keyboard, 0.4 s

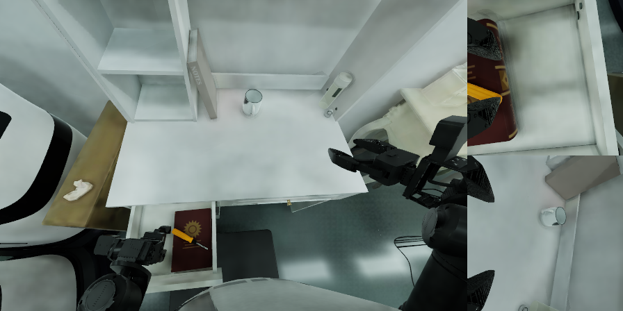R 350 396 250, -30 58 76, 93 1 36, 92. L -196 734 -14, 2 100 8, 10 -8 99, 54. Camera 621, 8 89 45, 100 -8 0

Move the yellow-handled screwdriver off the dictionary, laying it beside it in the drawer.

L> d46 r3 w9 k3 e14 j9
